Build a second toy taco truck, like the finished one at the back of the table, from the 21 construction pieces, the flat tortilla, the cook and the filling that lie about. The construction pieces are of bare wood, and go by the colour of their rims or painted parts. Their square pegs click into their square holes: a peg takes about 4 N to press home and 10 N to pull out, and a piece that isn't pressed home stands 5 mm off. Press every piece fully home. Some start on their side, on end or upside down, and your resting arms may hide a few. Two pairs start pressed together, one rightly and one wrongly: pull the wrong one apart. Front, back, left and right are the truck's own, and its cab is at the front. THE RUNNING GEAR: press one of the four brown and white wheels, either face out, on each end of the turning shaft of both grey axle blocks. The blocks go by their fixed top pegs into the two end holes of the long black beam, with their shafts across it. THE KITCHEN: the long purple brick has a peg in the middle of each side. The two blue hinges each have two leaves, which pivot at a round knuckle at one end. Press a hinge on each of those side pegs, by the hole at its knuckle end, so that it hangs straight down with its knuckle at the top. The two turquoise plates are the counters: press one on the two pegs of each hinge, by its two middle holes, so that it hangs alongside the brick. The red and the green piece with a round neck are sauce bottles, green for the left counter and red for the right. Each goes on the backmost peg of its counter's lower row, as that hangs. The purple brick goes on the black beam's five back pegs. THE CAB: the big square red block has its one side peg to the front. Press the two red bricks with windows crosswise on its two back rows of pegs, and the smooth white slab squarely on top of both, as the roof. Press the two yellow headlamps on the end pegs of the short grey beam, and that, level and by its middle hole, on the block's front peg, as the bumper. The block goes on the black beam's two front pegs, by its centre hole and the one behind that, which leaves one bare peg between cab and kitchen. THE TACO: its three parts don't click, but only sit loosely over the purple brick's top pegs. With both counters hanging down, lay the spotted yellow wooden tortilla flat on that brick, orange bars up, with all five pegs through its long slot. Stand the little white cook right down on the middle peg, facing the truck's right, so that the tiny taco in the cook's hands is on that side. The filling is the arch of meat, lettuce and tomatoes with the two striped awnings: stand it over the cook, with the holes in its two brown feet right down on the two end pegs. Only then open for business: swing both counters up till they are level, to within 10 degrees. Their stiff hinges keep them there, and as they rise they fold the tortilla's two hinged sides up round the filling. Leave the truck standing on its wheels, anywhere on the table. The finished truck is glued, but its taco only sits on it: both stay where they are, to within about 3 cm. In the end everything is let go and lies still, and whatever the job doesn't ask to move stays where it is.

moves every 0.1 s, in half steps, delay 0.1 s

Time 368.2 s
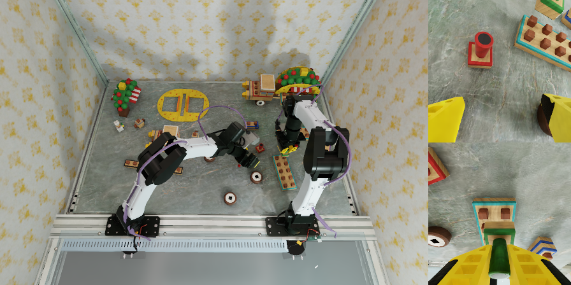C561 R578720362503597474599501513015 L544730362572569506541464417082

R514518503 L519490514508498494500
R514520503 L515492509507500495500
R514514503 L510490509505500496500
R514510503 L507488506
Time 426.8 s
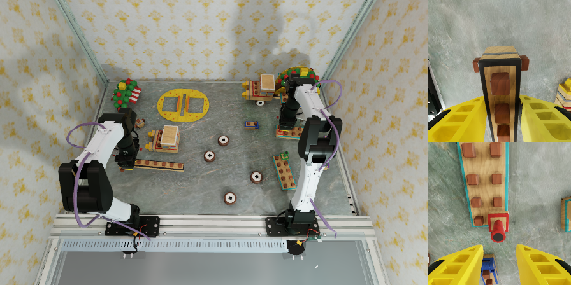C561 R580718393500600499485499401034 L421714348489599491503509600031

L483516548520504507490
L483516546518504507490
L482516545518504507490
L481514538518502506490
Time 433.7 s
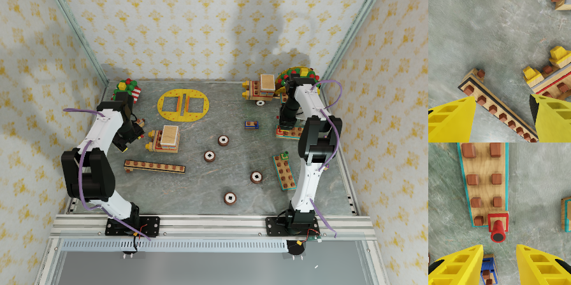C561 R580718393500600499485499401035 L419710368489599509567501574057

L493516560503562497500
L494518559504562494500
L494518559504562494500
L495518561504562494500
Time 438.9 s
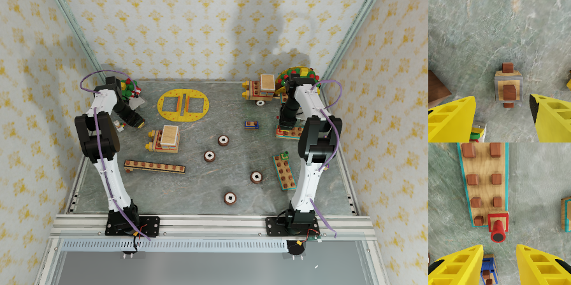C561 R580718393500600499485499401035 L411729408518597517574499432057

L513538495
L515538494
L516538496
L515534494
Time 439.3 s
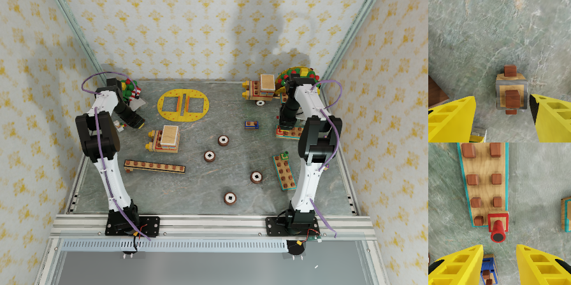C561 R580718393500600499485499401035 L411732409518597518574499432057

L517528493
L516522491
L516520491
L516520491
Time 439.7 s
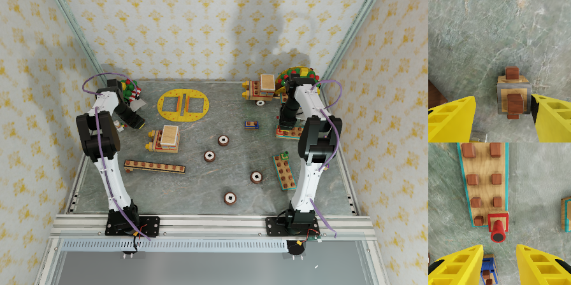C561 R580718393500600499485499401035 L411733409518597518574499432057

L516520491
L513518490
L508514492
L501506497
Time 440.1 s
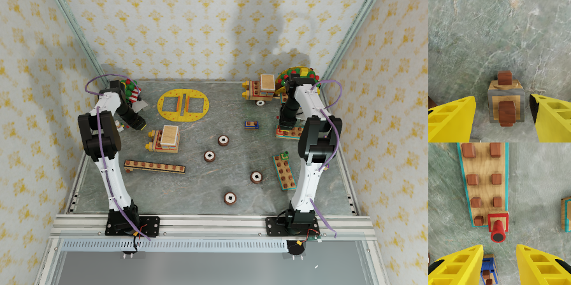C561 R580718393500600499485499401035 L413735408518597516573497432057

hold
hold
hold
hold
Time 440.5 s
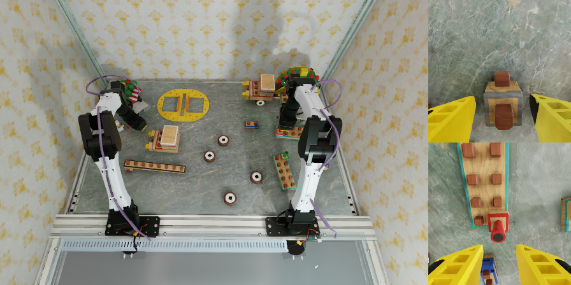C561 R580718393500600499485499401035 L413735408518597515574497433057

hold
L498500501501500502460
L498498501501502502460
L498498501500502500461
L500498500500500500470
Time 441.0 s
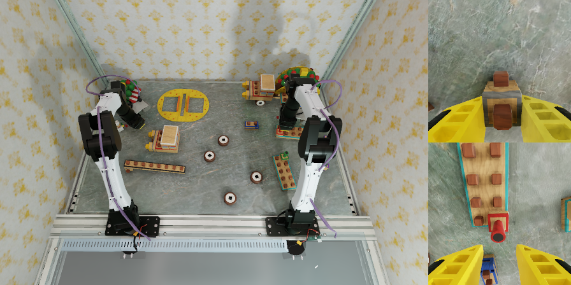C561 R580718393500600499485499401035 L413735408518597515574497433031

L500498500500500500470
L500498500500502500470
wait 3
L499498503
L499498503
L499496503
L499496503
L499498503
hold
hold
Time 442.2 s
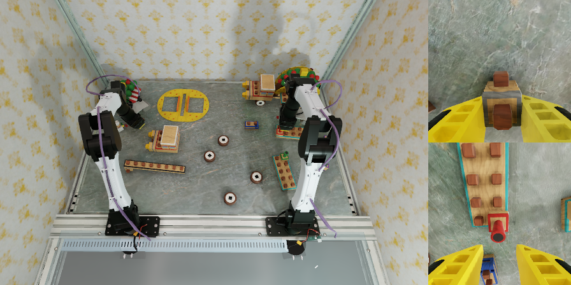C561 R580718393500600499485499401035 L413735408518597516574498432031

hold
L500484500
L500468500
L501456497
L502450490
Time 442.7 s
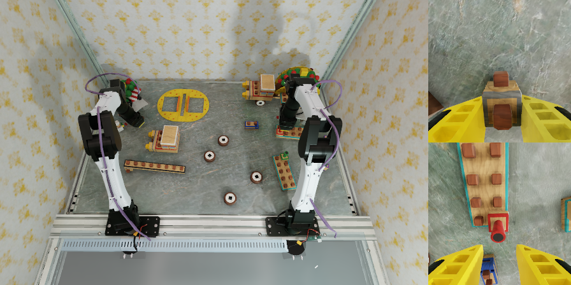C561 R580718393500600499485499401035 L413733410517597518574499432031

L498424464495510498490
L491396443495520498490
L485398419495524498490
L475398406501524497490
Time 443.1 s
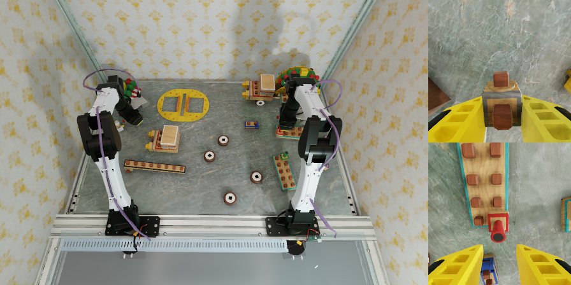C561 R580718393500600499485499401035 L412727408518597514569498428031

L472412397502524495490
L486444415500518494490
L490476415497520493490
L492498410497522493490
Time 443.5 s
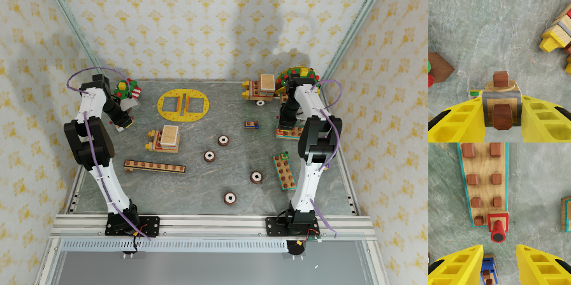C561 R580718393500600499485499401035 L406716397518597514562500422031

L487504397497524493490
L486486432504516494490
L493488462511514495490
L501498478511514495490
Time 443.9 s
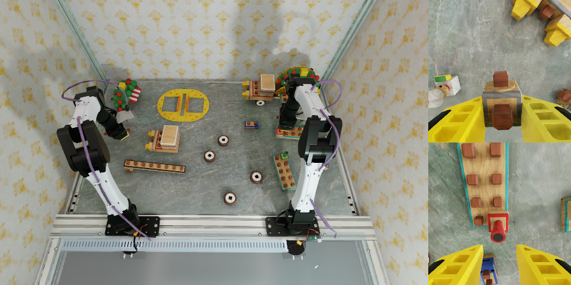C561 R580718393500600499485499401035 L403720385520598507555494417031

L504512472508514494490
L499516472508512494490
L495516474508512494490
L496514476511512495490
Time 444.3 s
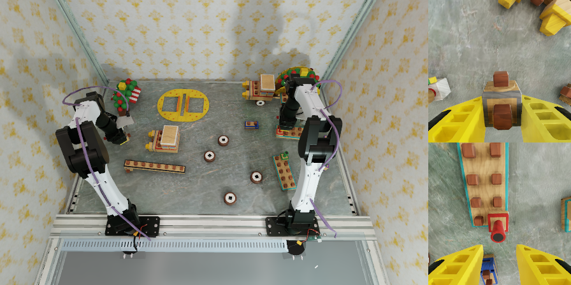C561 R580718393500600499485499401035 L403725381522597505549493413031

L500514485511508495490
L504516490511504495490
L506512498509502496490
L506512498509500496490
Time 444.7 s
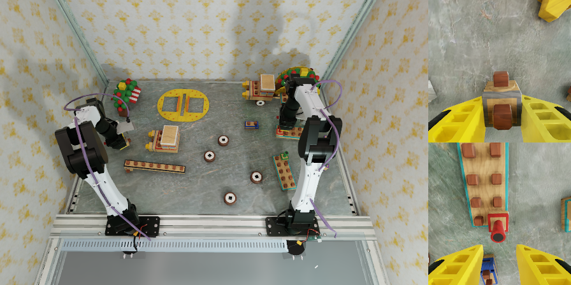C561 R580718393500600499485499401035 L402731379522597505545494411031

L506512498507498495490
L508514492504498494490
L507514491504498494490
L509514490501498493490
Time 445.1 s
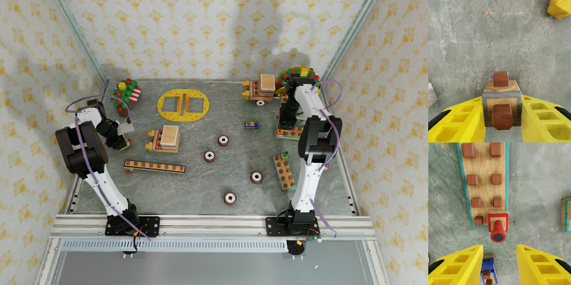C561 R580718393500600499485499401035 L401732380521597508544497410031

L508514488501498493490
L509512490501498493490
L510514487499498492490
L509514485499498492490
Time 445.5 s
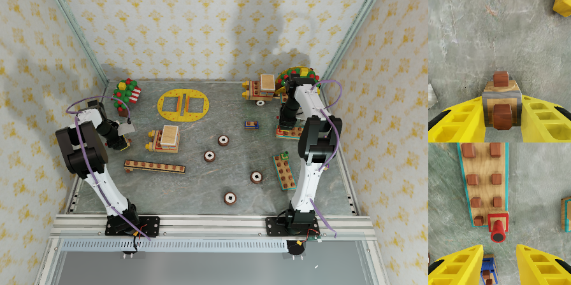C561 R580718393500600499485499401035 L401734380521597509544499410031

L509514485499498492490
L511514485499498492490
L510514483496498491490
L510512483496498491490
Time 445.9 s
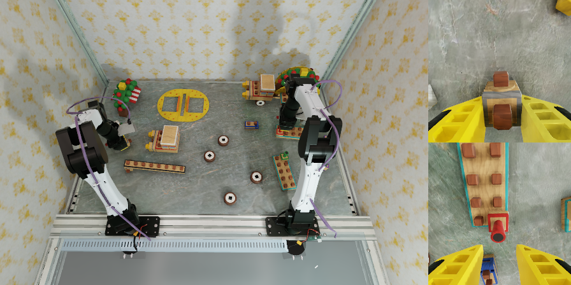C561 R580718393500600499485499401035 L401734380521597509544499410031

L510510483496498491490
L511508485499498492490
L511506485499498492490
L507504486499498492490
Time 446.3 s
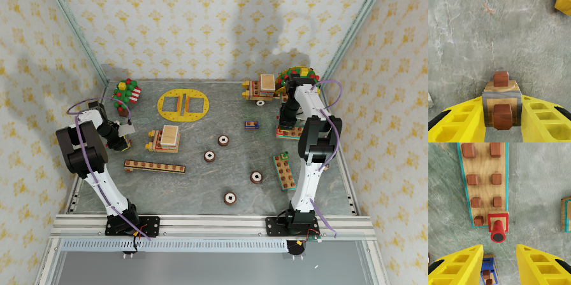C561 R580718393500600499485499401035 L402735380522597509544498410031

L505500491
L505500491
L505500491
L505502491
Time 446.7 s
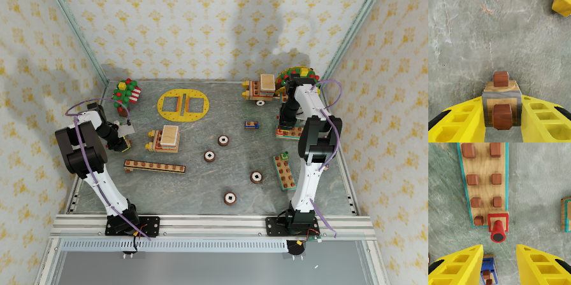C561 R580718393500600499485499401035 L402736379524597510545498411031

L505502491
L505502491
L505502491
L505502491
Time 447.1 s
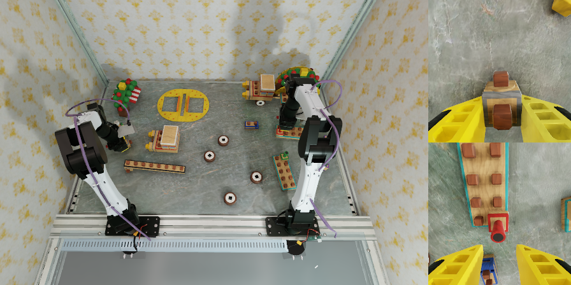C561 R580718393500600499485499401035 L402736379524597510545498411031

L505502491
L505502491
L503500497498500501490
L498498501501500502490
L498498501501500502520
L498498501500500500520
L498498501501500502518
L493490514
L493490518506500504500
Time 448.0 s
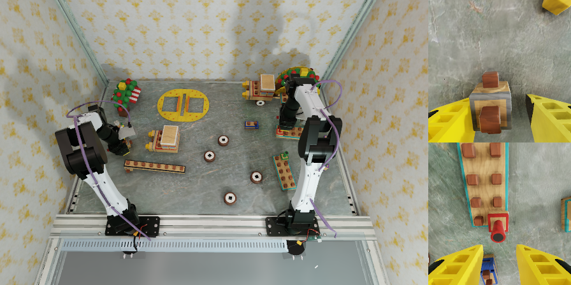C561 R580718393500600499485499401035 L403737377525596508545495411049

L491488519506500504500
L485466517506500504500
L479446513506500504500
L478428509506500504500
L474416500506500504500
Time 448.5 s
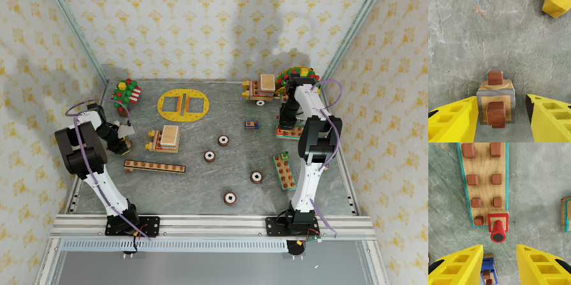C561 R580718393500600499485499401035 L402734378525596508545496411049

L485388491505506511500
L497364488502512521500
L528360475499518529500
L553370462494520533500
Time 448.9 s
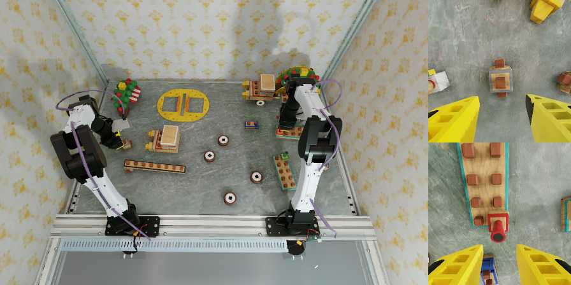C561 R580718393500600499485499401035 L401720378522597509543499410049

L572402450491520530508
L566428450491514530508
L553444456493506529500
L552456458495504528500
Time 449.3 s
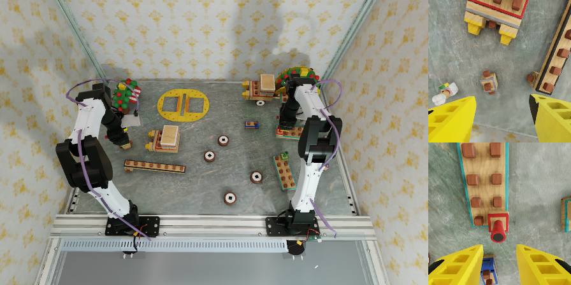C561 R580718393500600499485499401035 L414706373511599505529501404057

L556462459495504528500
L556466459496502528500
L558476458497502529500
L556482459497502529500
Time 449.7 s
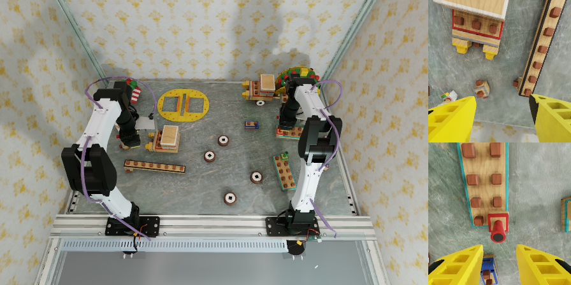C561 R580718393500600499485499401035 L427701368502600501520501402057

L556486459499500529500
L555492461499500529500
L553496462502500530500
L552498463504500529500
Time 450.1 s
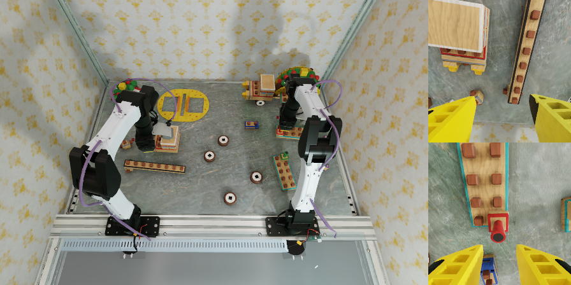C561 R580718393500600499485499401035 L441700362492600498512499401057

L552508465504500529500
L551516467502500530500
L551524472502500530500
L546542476500502530500
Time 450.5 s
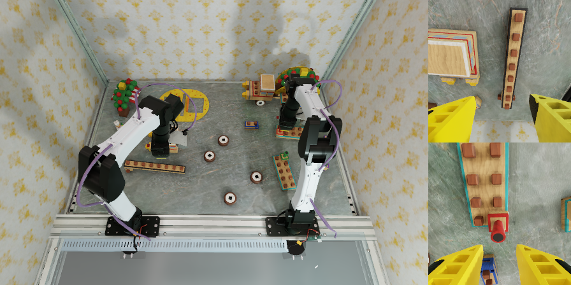C561 R580718393500600499485499401035 L453701355483599499505500400057

L544550481502502530500
L541554483502502530500
L527560493505502528500
L512562502506502526500
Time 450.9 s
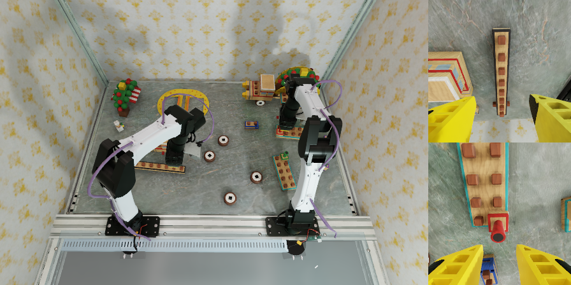C561 R580718393500600499485499401035 L463708349472596496499496400057

L502558510509502520500
L503548518513502516500
L506540519514504512500
L506536519514504512500
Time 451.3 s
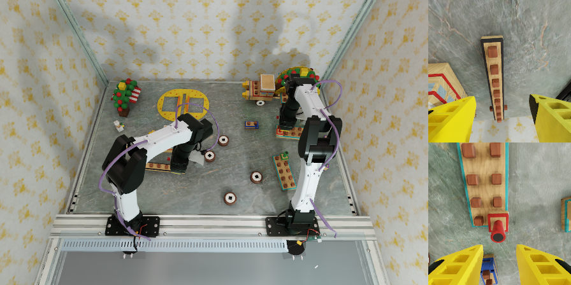C561 R580718393500600499485499401035 L464716347463593494498493400057

L504526520513502510500
L500524520512502508500
L495522519511500506500
L490524517511500506500
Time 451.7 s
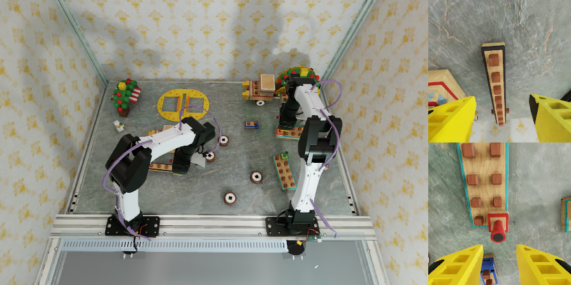C561 R580718393500600499485499401035 L465720347462592495497494400057

L491524519511500506500
L489524520511502506500
L493518520511502506500
L493514520511502506500
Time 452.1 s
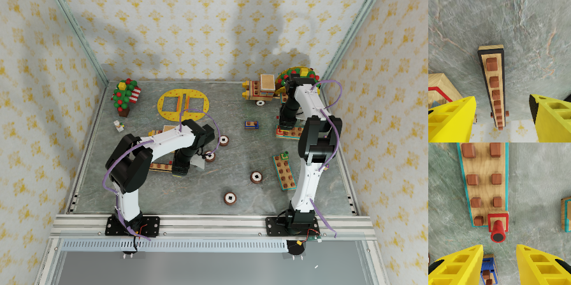C561 R580718393500600499485499401035 L464722347461592495497494400057

L496508521511502506500
L495508519511502506500
L495508519509502507500
L495508519509500505500
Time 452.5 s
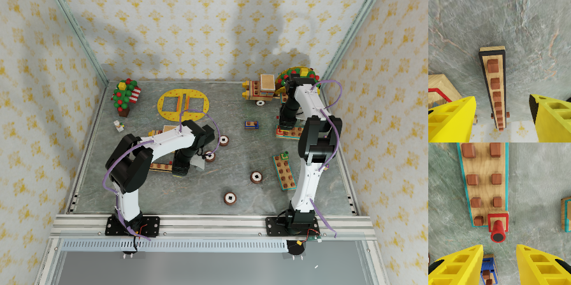C561 R580718393500600499485499401035 L464723347461592497496495400057

L494506516507500506500
L496504510506500504500
L496502506
hold
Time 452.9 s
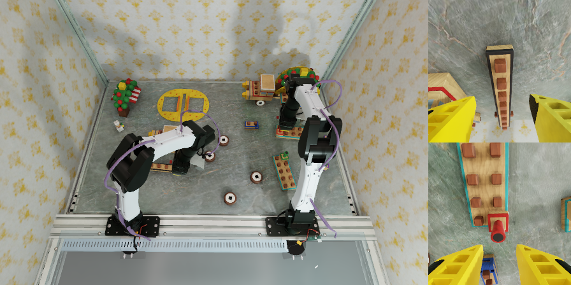C561 R580718393500600499485499401035 L464723349459591500495498400057

hold
hold
hold
L493518499
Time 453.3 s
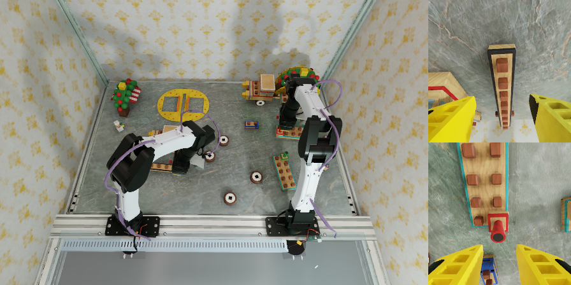C561 R580718393500600499485499401035 L464724349459591501495499400057

L487532499
L485540500
L490532507
L493528509
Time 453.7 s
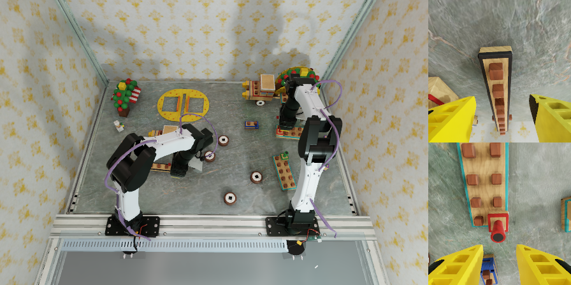C561 R580718393500600499485499401035 L461728348458591499497498400057

L496522510
L495520509
L494520507
L494518507
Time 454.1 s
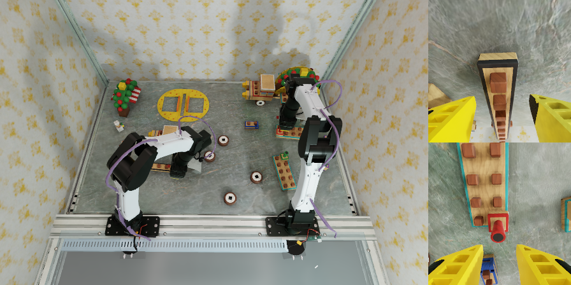C561 R580718393500600499485499401035 L460732349459591500498499400057

L493516505
L494516507
L494512507
L496508506
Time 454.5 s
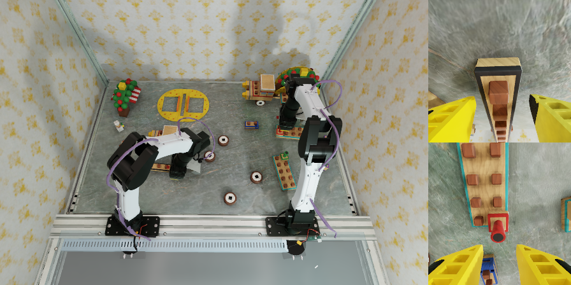C561 R580718393500600499485499401035 L459734349459591500498499400057

L498502505
hold
hold
hold
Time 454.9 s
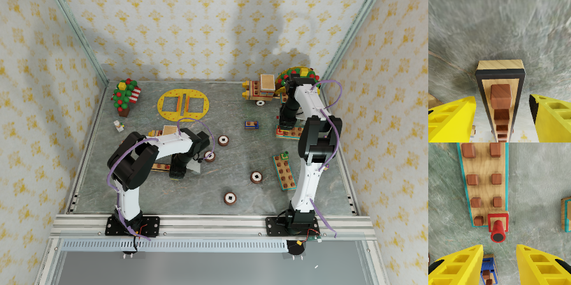C561 R580718393500600499485499401035 L459735349459591500498499400057

L499500503497504499460
L498500501497502499460
L500500500497502499462
L502500499499500498470
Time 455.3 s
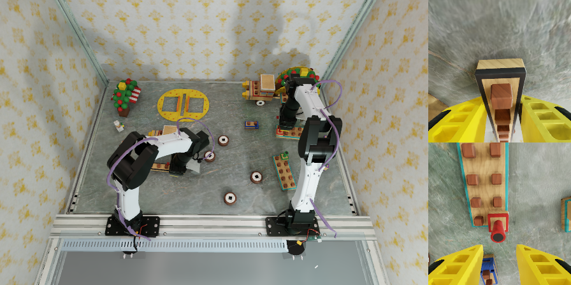C561 R580718393500600499485499401035 L459735349459591500496499400031

L502500499499500498470
L502500499499500498470
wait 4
L502484499
L502466499
L502450499
L502432499
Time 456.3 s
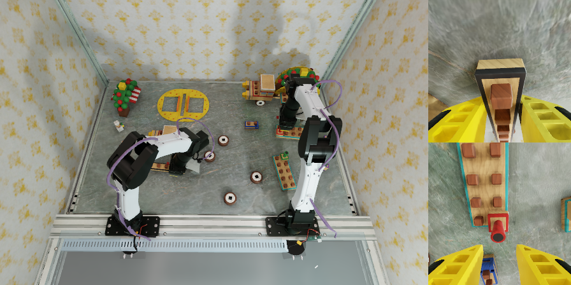C561 R580718393500600499485499401035 L459735350459591500496498400031

L477428482500496500490
L448432464500494500490
L425440447499492503490
L419454441497478503490
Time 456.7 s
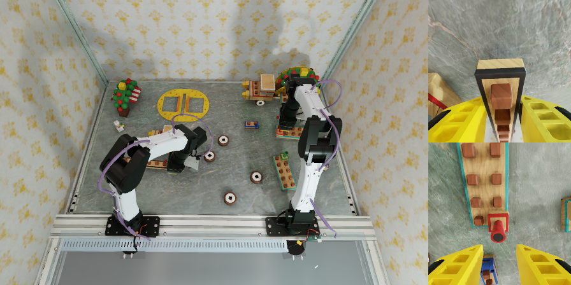C561 R580718393500600499485499401035 L456728349462592501497500400031

L426462449497466503490
L435468458499454503490
L435468460499448503490
L435468460501446502490
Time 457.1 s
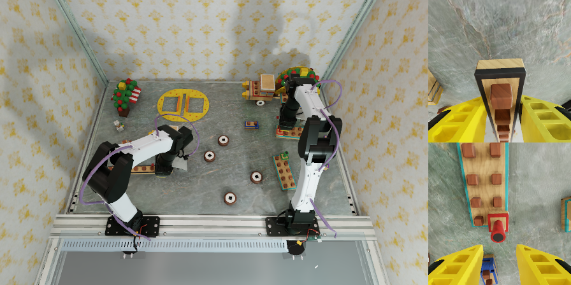C561 R580718393500600499485499401035 L446725344462593496512500401031

L435466458501444502490
L433466461501442502490
L436468462500442500490
L435468465498444501490
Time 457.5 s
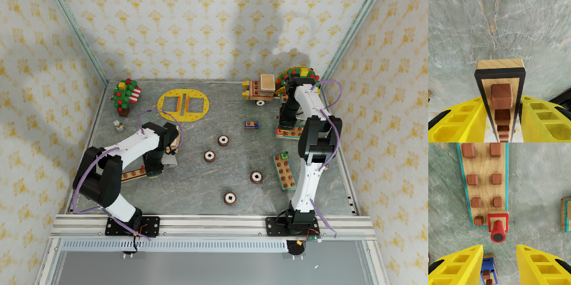C561 R580718393500600499485499401035 L436722342466593488538502408031

L438470466498444501490
L439470469498446501490
L440470471498446501490
L442468477500446500490
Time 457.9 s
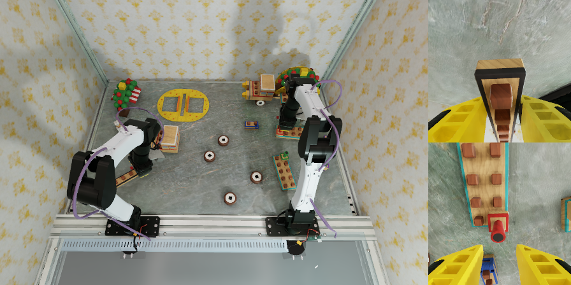C561 R580718393500600499485499401035 L425720340472594480562502422031

L445468482500446500490
L448464490502446499490
L450462500504446498490
L452464505504446498490
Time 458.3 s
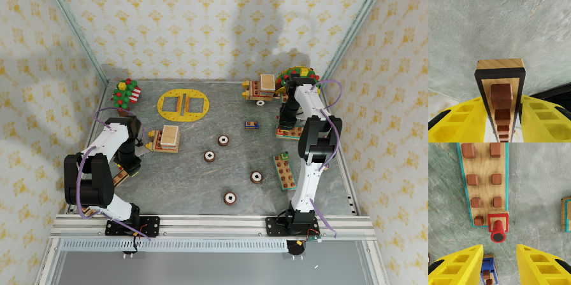C561 R580718393500600499485499401035 L415718340478594474581503441031

L452470505501446497490
L456476508497446497490
L457476512497446497490
L462476518498446496490
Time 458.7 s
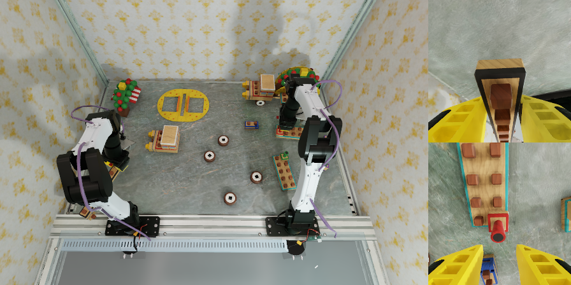C561 R580718393500600499485499401035 L405716343486595473594503465031

L464476522498446496490
L470480528498444494490
L475482532498442494490
L488484538498442494490
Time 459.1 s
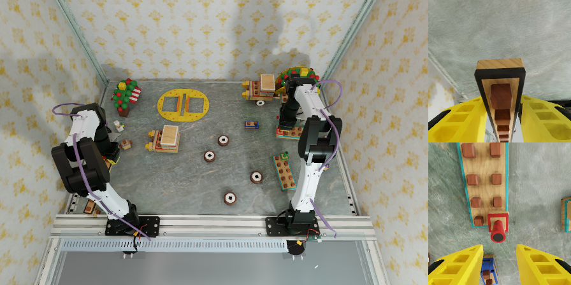C561 R580718393500600499485499401035 L397715349495596473599503490031

L496484543498442494490
L511488545497440493490
L521492545497438493490
L532494541497436493490
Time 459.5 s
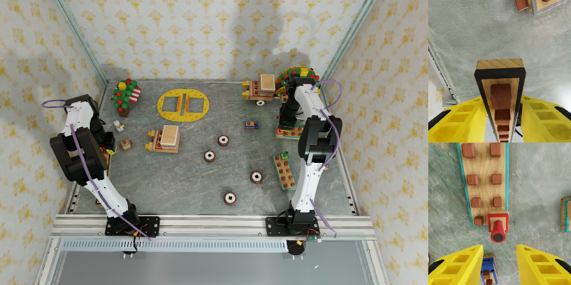C561 R580718393500600499485499401035 L394715359502597475599501515031

L541496541497436493490
L548494536495450493490
L552496530493466494490
L556494524493480494490
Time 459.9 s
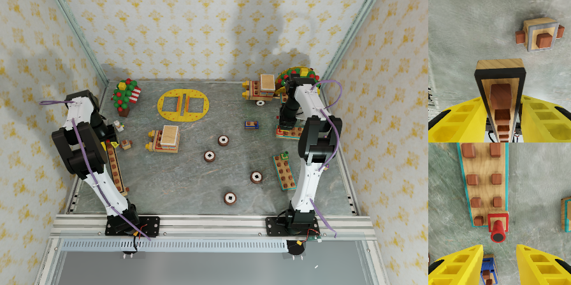C561 R580718393500600499485499401035 L396717366510597478592500539031

L555494522493484494490
L551494522493486494490
L549496523494488496490
L540494513492490497490
